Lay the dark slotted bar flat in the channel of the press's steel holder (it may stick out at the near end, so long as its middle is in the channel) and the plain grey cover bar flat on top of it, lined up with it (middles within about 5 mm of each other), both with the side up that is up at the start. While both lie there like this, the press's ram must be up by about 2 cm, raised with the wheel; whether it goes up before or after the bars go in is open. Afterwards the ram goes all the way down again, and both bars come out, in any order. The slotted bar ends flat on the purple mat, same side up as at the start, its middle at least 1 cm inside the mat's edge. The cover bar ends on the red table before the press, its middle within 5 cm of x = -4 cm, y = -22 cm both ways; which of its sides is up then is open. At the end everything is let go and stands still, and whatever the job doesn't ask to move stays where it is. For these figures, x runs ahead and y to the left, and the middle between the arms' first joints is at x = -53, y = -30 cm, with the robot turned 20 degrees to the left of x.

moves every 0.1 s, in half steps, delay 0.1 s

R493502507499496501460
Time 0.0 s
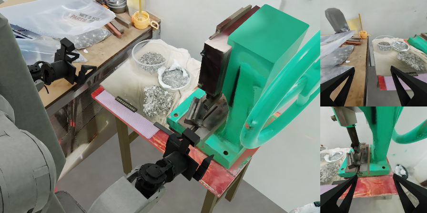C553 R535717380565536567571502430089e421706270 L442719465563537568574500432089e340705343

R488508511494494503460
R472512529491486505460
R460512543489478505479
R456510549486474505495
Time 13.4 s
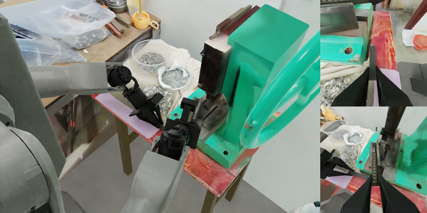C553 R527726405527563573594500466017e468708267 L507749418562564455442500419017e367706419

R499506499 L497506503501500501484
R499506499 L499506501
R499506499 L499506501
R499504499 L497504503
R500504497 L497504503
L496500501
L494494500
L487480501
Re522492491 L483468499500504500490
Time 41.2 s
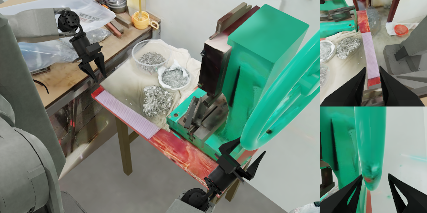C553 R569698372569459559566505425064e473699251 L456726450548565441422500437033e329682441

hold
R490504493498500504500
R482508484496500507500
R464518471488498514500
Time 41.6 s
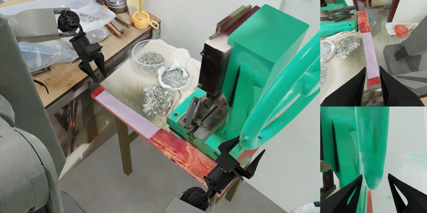C553 R568697373569459559567506426064e473699249 L456726450548565441422500437033e329682441

R451534453481498518500
R462526459485498514500
R454528472482496516470e472468450
R447532478475494520470e472464447
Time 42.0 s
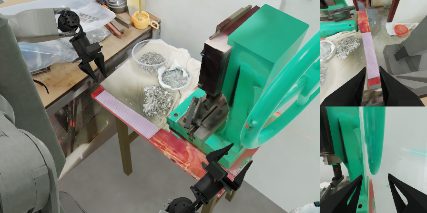C553 R560702366572473564567506426058e468693239 L456726450548565441422500437033e329682441

R457514483484494512482
R455522504480490513500
R453528522474488519500
R443512542473482517500
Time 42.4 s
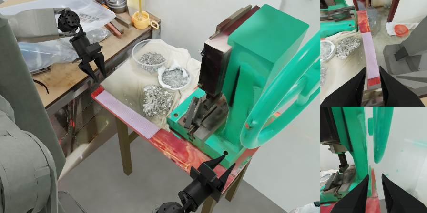C553 R551708365571492570570503429032e466688232 L456726450548565441422500437033e329682441

R443512548474480516500
R468508530484486509500
R471506530484486509500
R462512541475484515500
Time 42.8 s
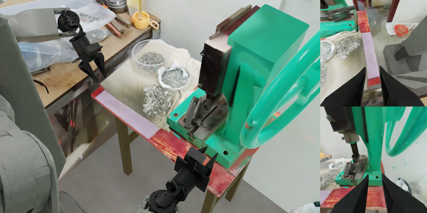C553 R541711373562511577578501437032e471685230 L456726450548565441422500437033e329682441

R471502533484488509500
R471498536486488508500e519508515
R462512541477484513500
R472510532484488509500
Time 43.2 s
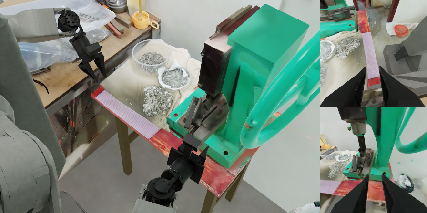C553 R534714379553529580583500445032e476685232 L456726450548565441422500437033e329682441

R479494539487488507500
R477508543476486512500
R474514560471482516500
R489502568473482512500
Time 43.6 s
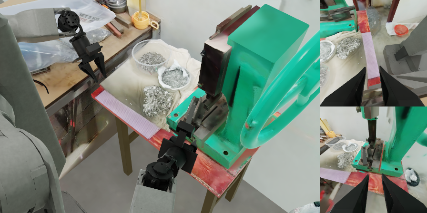C553 R526718387541546579589501454032e482688239 L456726450548565441422500437033e329682441

R506504571476484509500
R510512570477486508500e549534588
R510508551486492505500e540520564
R513508546491496503500e535514552
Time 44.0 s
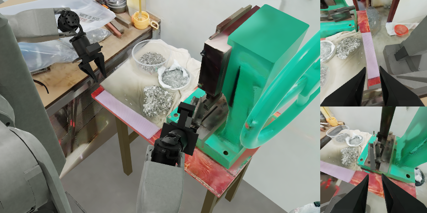C553 R525720398529561574593500463032e490693251 L456726450548565441422500437033e329682441

R516510537496498501500
R517516530496498501500
R511510517
R507510513e528490509
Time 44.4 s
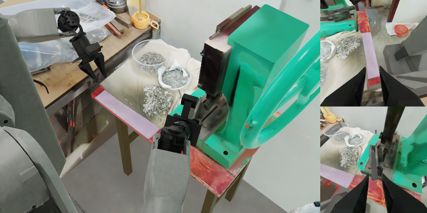C553 R527722405527564572594501465032e495695259 L456726450548565441422500437033e329682441

R507514510e531486507
R510516507
R521506505
R511510503
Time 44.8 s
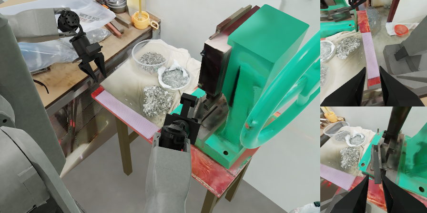C553 R527725407525564573594502466032e499694260 L456726450548565441422500437033e329682441

R504514502e518490502
R501514499e523486498
R506510497
R516504496
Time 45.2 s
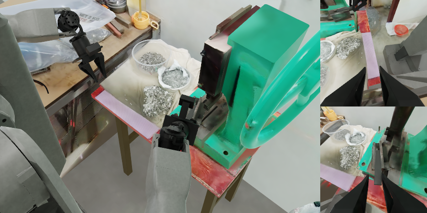C553 R526727408525564573594502466032e501693261 L456726450548565441422500437033e329682441

R510502499
R506502497
R504502499
R504502499
R504500499
R504500499
hold
R501502499499502499468
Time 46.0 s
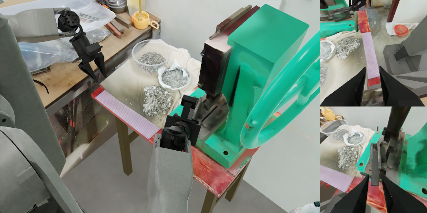C553 R527728408525564573594502466032e501693260 L456726450548565441422500437033e329682441

R501500499499502499468
R500500500500500500482
R500500500500500500484
R499500501500500500484
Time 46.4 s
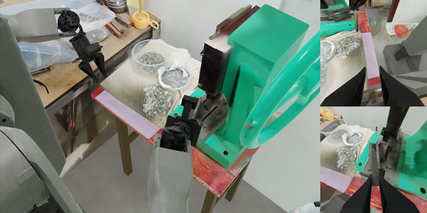C553 R528728408527564572594501465017e501693260 L456726450548565441422500437033e329682441

R499500501500500500484
R499496499
R500490497
R493482493499498501490
R486470488501496501490
R468462478503488500490e531460466
R447464467501480499490e538446453
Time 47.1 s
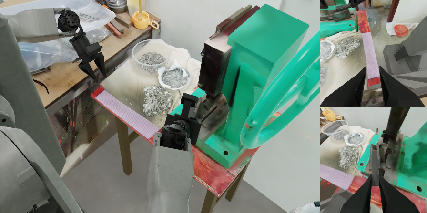C553 R526724406525564573594501467017e503691259 L456726450548565441422500437033e329682441

R436480467499470499490
R436492475500466500490
R446508495501464499490
R454516513501462499490
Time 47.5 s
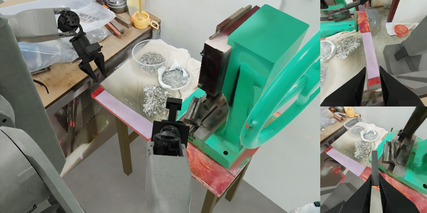C553 R513722401508565576599501488017e510682252 L456726450548565441422500437033e329682441

R468516530503462497490
R478514535503462497490
R479514536503462497490
R476516536503462497490
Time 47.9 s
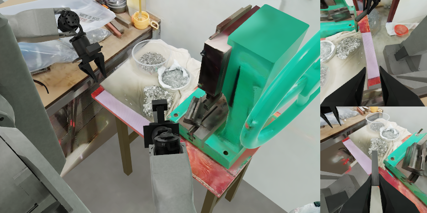C553 R503728404486565575599502517017e516679256 L456726450548565441422500437033e329682441

R475516537503464497490
R469516540504462499490
R466514540506462500490
R470516541504462499490
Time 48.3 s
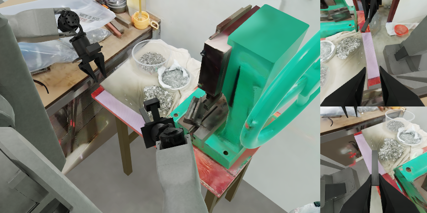C553 R496734409466565568590501544017e521680265 L456726450548565441422500437033e329682441

R476524539503466500490
R482530542503472500490
R492536535503484500490
R499534525503492500490
